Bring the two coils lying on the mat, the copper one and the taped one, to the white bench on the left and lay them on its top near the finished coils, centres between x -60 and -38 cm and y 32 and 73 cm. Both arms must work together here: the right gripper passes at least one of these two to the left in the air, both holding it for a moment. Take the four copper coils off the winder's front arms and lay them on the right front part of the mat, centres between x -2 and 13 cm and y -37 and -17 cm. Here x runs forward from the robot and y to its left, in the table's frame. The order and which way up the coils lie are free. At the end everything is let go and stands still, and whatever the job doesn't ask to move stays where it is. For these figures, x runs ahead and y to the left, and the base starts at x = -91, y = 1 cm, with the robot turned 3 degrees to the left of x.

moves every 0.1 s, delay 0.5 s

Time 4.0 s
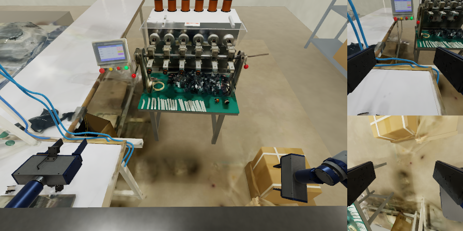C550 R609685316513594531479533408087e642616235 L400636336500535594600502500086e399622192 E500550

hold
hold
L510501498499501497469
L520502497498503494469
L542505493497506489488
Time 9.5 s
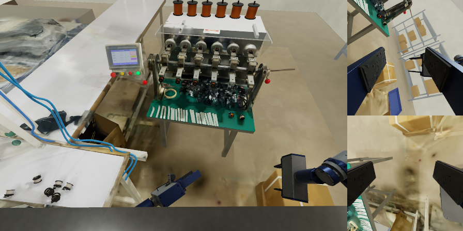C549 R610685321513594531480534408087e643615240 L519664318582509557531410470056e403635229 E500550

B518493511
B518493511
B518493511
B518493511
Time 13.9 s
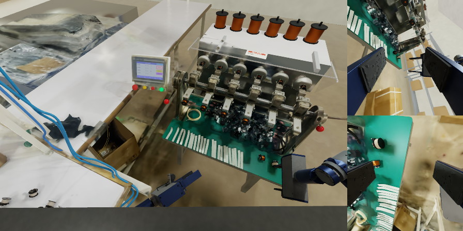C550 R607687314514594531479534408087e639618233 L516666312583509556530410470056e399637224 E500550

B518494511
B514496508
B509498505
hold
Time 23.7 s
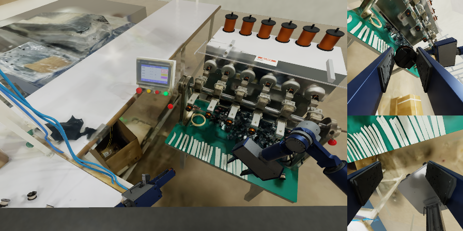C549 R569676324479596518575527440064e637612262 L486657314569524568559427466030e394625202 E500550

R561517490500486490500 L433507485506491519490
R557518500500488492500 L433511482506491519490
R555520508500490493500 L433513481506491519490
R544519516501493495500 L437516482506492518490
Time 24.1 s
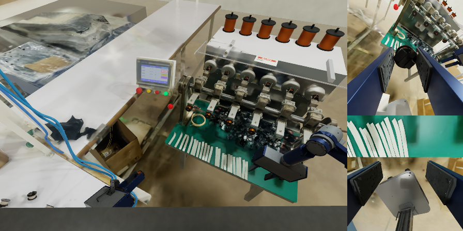C549 R595683320490598514589515458064e650601257 L457657310551534579581450469030e392613184 E500550

R535518521501496497500 L441515483506492517490
R522513517 L456518488505494513490
R512507512500499499500 L472522492503496509490
R505503505 L484525496501498504490
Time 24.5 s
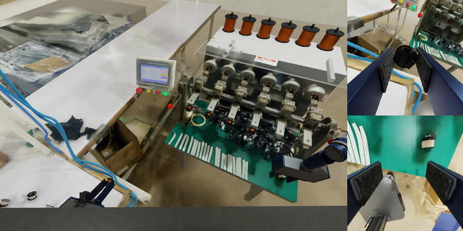C549 R619691320499599513597504476064e657594253 L427661304530537588595478477030e397601172 E500550

L491527498
L496522500
L499515501
L500508501500500500518
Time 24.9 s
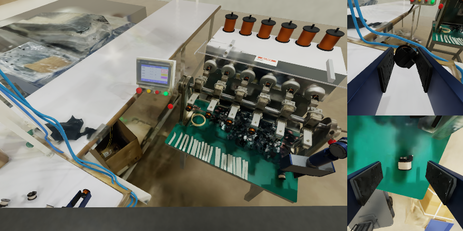C549 R630697326502599514598501480064e656595254 L410669298516536592599498484030e405597169 E500550

L499503501500500500518
L500501500500500500507
hold
hold
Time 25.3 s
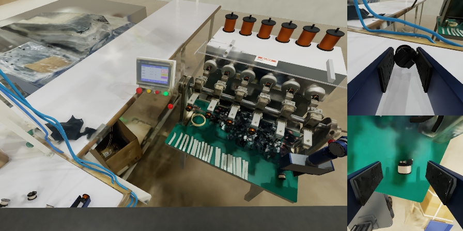C549 R630697327502599514598501480064e655595255 L406680297514536592599500485030e406602172 E500550

hold
R500507502500501500485 L499488497
R500513503500501500485 L499476494
R500517504500500500493 L498462490
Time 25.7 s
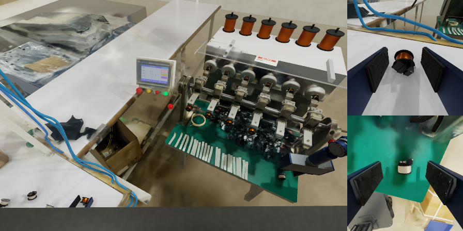C549 R630697327502599514598501480064e655596255 L406680297514536592599500485047e406603173 E500550

R501518504 L498451487
R500518503 L498462489
R499517502 L499478492
R499512501 L500491496
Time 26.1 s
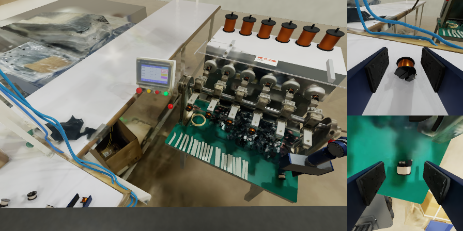C549 R630699327502599514598501480054e654597255 L406676297513535593599500486047e406601171 E500550

R500508501 L500498499
R500505501
R500503501
R500501501500501500468
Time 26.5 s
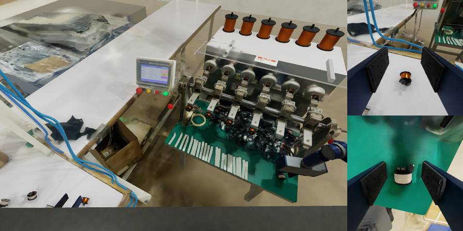C549 R631708329502599514598500480050e651601256 L405659293513535593599500486047e405589164 E500550

R500501500500501500468
R500500500500500500487
R500500500500500500488
R500500500500500500489
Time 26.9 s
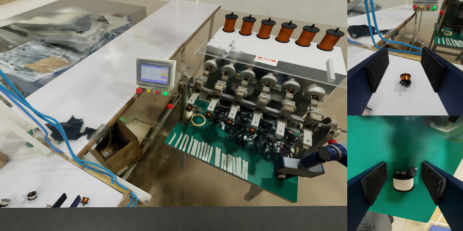C549 R631710329502599514598501480050e649603256 L405658293514535593599500486047e405588163 E500550

R500500500500500500489
R500490499 L509499503500501498509
R499479497 L519498506499502495509
R495467490500501501490 L538497514496505490500
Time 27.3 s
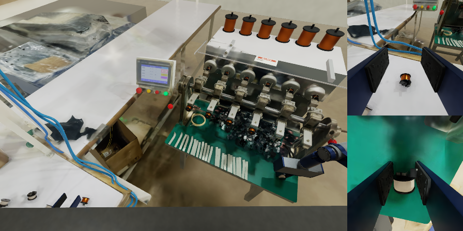C549 R630710329502599514598500480030e650602256 L405658293514535593599500486047e404588164 E500550

R489459484 L554496520495507485500
R478462475499502501490 L561495523495508483500
R468467468499504503490 L564496523494508483500
R457473479499508506490 L565496521494508483500
R450477494500511507490 L565496519495508483500
R443481507500513509490 L565498516495509483500
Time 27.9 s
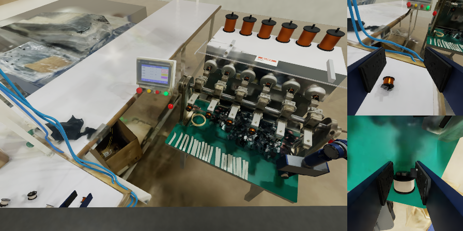C549 R628698326502599514598502479030e654597254 L420658297525537589597484480055e400593166 E500550

R439483515500514510490 L566500513494509483500
R437483519500515511490 L567502510494508483500
R437483519500515511490 L567503507494508482500
R437483519501516510490 L568505504494508482500
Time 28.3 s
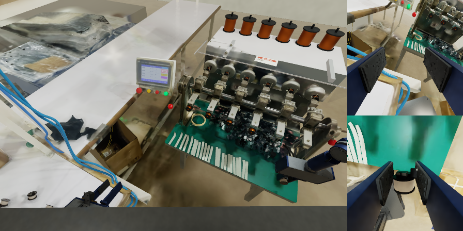C549 R613687317497599512595507468030e657593252 L445657305542537583588461472055e394604175 E500550

R437483518503516510490 L567506502495508483500
R436484517503515511490 L567505503495508482500
R437484516503515511490 L566505506494508482500
R438485508503514509490 L554504512495507485500
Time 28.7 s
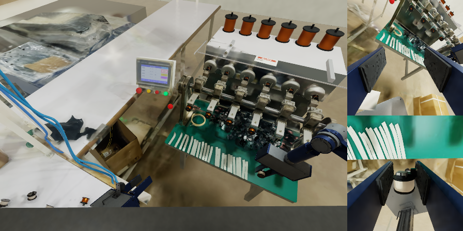C549 R585679324484598514581521446030e645606259 L477659309563530571568435467055e394620192 E500550

R441487499503513508490 L542501517497505488500
R447489490502509506490 L528500515498504492500
R454492483501505504490 L517498511499503495500
R469496486501502502490 L508499506
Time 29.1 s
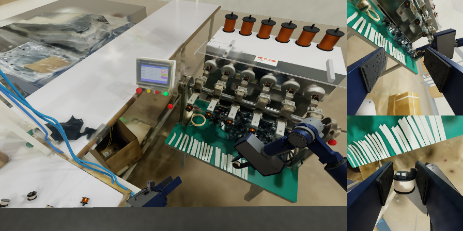C549 R559672331474594523562535429030e629617264 L505663309578518561544416468055e398629209 E500550

R482498490501501501490 L502499502
R492499495
R497499498
hold
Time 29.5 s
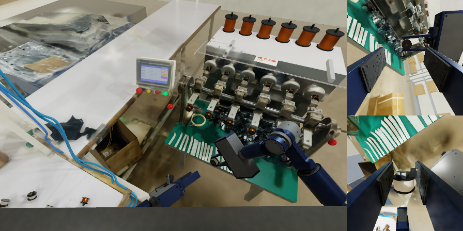C549 R536667328470590530548542423030e614624265 L519663315583509555531410469055e401634225 E500550

hold
L509499506
L518499512
L521498514
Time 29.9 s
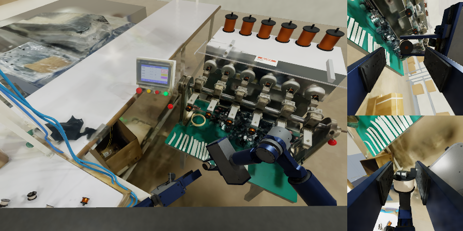C549 R532667325469590531547543423030e609626263 L519663315583509555530410469055e402635229 E500550

L520499514
L516499512
L513499509
L507500505500500500461
L502500502500500500461
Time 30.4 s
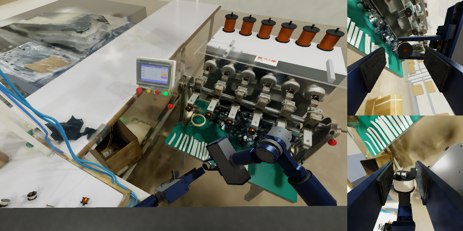C549 R532667325469590531547543423030e609626263 L525663319583508555530410469055e407635231 E500550

L500500500500499500483
L500499500500499500488
L500499500500500500488
L500499500500500500488
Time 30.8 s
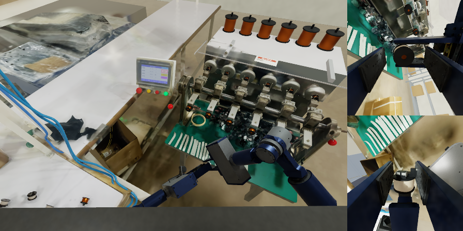C549 R532667325469590531547543423030e609626263 L530663322583509555530410469034e412635235 E500550

hold
hold
hold
hold
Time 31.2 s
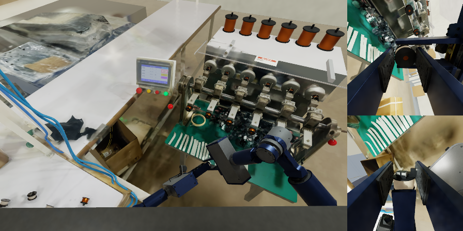C549 R532667326469590531547543423030e609626263 L530663323583509555531410469030e413635235 E500550

hold
hold
R500500500500500500523
R500500500500500500523
R500500500500500500510
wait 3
R506500505 L491499494
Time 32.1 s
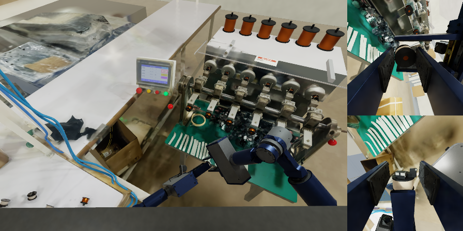C549 R532667326469590531547543423052e609626263 L530663323583509555530410469030e413635235 E500550

R513500511 L482498489
R511498520503498495500 L462498481501499503490
R506496526507496490500 L446496476502498506490
R492489535512494484500 L436497480504494513490
R482485542515492478500 L431497488506491519490
R475481548517490476500 L429496491507490521490
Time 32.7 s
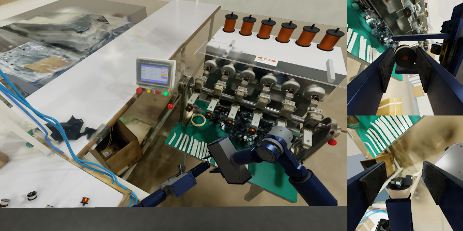C549 R534667327469590531546543422052e609625265 L527662321583508556530410469030e409634230 E500550

R474481550518490475500 L429496491507490522490
R474480550518490474500 L429496491506490522490
R473479549518489474500 L429497491506490521490
R474479549518489474500 L431500488507490521490
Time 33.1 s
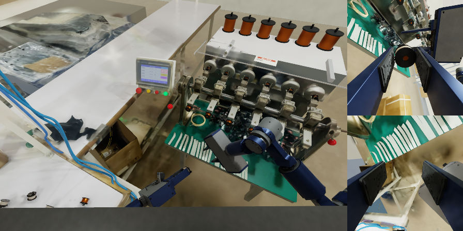C549 R534665339484590541559542431052e603622273 L505659315577516562544417466030e398631214 E500550

R474480549518490475500 L433504483507490522490
R477482541516491479500 L435509477507490522490
R480484534513492482500 L436513473507490521490
R487490523508495487500 L440517470506490520490
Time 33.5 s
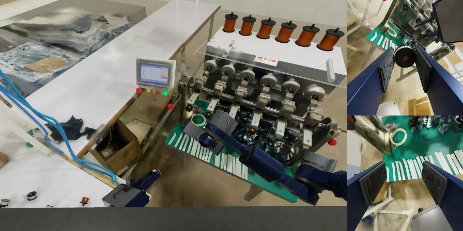C549 R523657363511575565585527454052e580612288 L470656312557531576575443467030e398618188 E500550

R491493514505497493500 L444520469506490520490
R496497506503499497500 L460522477505493515490
R498499501 L474524485503495510490
L485526493502497505490
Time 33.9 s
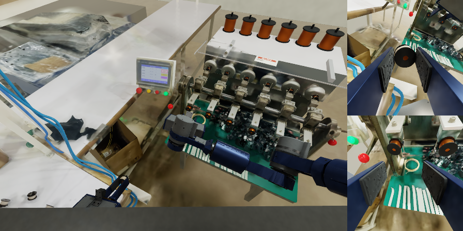C549 R514650381523552582595506470052e564603292 L442660304533537587594474476030e406603173 E500550

L491528496
L496523499
L499517501
L500508501500500500518
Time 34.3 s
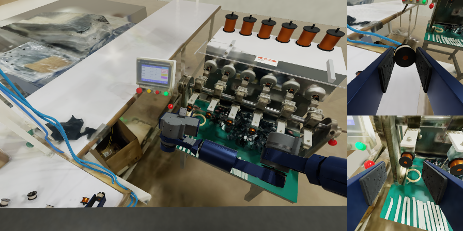C549 R512649384524547585596500472052e559599292 L425668294516537592599497484030e418594167 E500550

L499502501500500500518
L500501500500500500508
hold
hold
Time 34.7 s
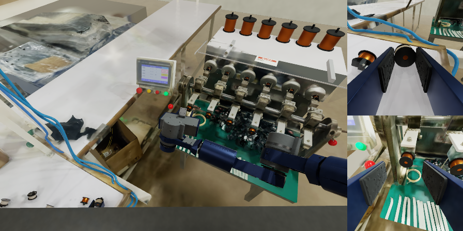C549 R512648384524547585596500472052e558599292 L422680292513536592599499486030e421599171 E500550

hold
hold
R504503510 L499488497
R508507519499499500500 L498476494
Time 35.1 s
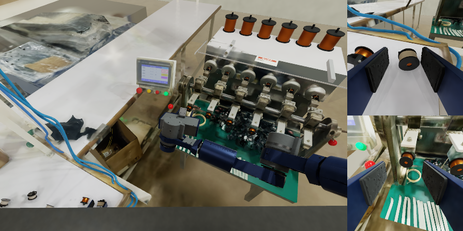C549 R512648384524547585596500472052e558599292 L422680292513536592599499486046e421599171 E500550

R509508521 L498462490
R509508520 L498451487
R506506515 L499462489
R503504510 L499479492
R501503506 L500493495
R501501503 L500499498
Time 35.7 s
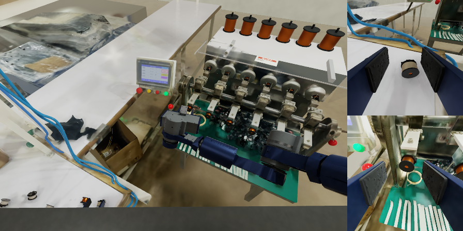C549 R513650389523547585596501473052e558598293 L421672292513534593599500486046e421595169 E500550

R500500501500500499466
R500501501500500499466
R501500500500500500485
R500500500500500500487
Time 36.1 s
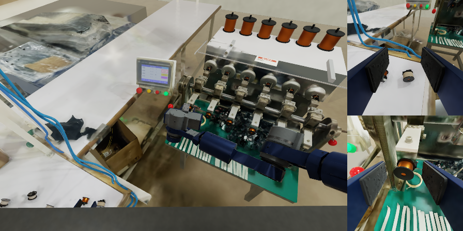C549 R516653395523548585596500473052e557596294 L420658289513534593599500486046e420584162 E500550

R500500500500500500487
R500499500500500500487
hold
hold
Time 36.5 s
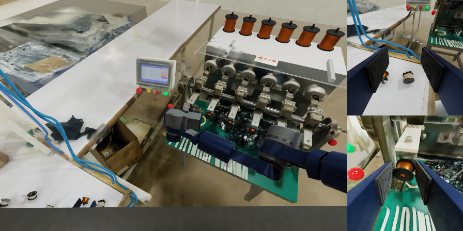C549 R516653395524547585596500473032e556595294 L420658289513534593599500486046e419584162 E500550

R495500491
R490500482
R492502474
R497504469
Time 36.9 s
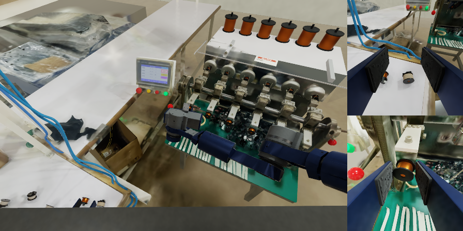C549 R516653395524547585596500473032e556595294 L420658288513534593599500486046e419584162 E500550

R516509472499502500490
R532513476
R550519475500503500490
R559522473500503500490
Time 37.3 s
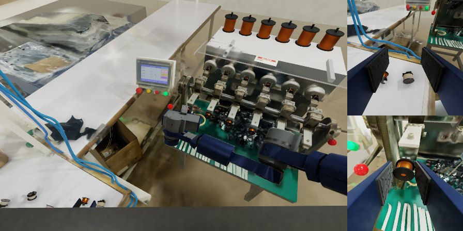C549 R512653389523547585596501473031e558598293 L420658288513534593599500486046e420584162 E500550

R563523473499504499490
R563522472499504499490
R562522472499503500490
R563523472499503500490
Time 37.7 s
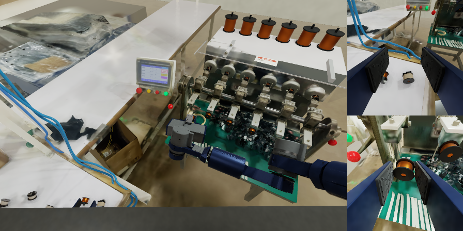C549 R524657378525547585596501471031e571607289 L420658288513534593599500486046e419584162 E500550

R563522472499503500490
R562522472499503500490
R561521473500503499490
R562521472500503499490
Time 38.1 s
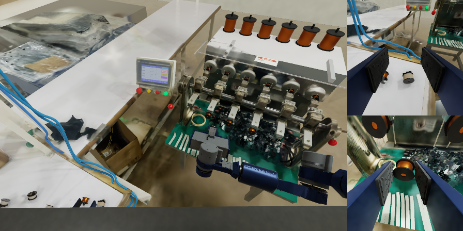C549 R550667366529548583594501466031e594615284 L420658288513534593599500486046e419584162 E500550

R562521472499503500490
R562521472499503500490
R562521472499503499490
R562521472499503499490
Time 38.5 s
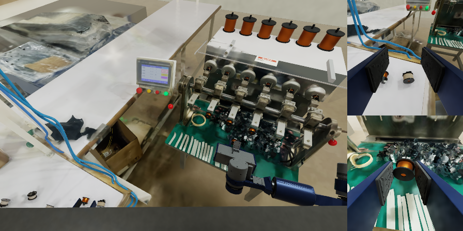C549 R576677354533549581592501462031e616616276 L420658288513534593599500486046e419584162 E500550

R559521473499503500490
R556521475499503500490
R542522483
R529523491500502499490
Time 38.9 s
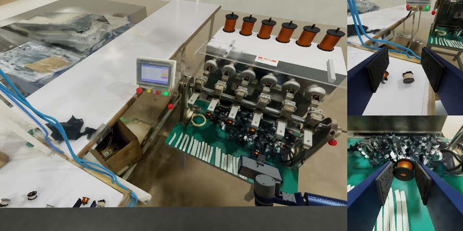C549 R598685344536550579591501458031e631613267 L420658288513534593599500486046e419584162 E500550

R517526498
R511528502
R505522503
R503516503
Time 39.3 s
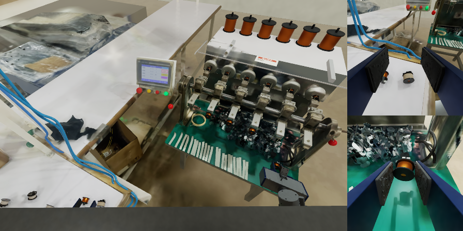C549 R622694333539551577589501454031e642608259 L420658289513534593599500486046e419584162 E500550

R502508502500500500518
R500502501500500500518
R500500500500500500508
hold
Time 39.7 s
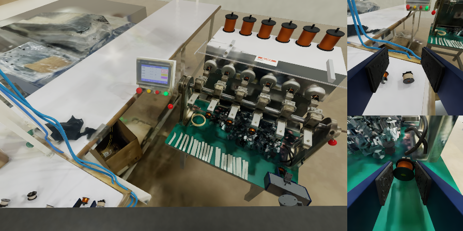C549 R630706333541550576588500453031e640611257 L420658288513534593599500486046e419584162 E500550

hold
hold
R498492496
R496484493
